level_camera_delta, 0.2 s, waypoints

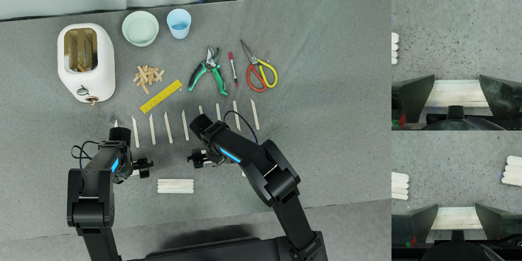R 64 1299 195, 1 99 -15, -99 -1 -15, 65. L -205 1301 149, 3 99 -15, -99 1 -17, 65. Camera 1317, 0 97 22, 100 0 0

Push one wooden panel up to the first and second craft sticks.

R500502509499498499501 L498501509499501500501
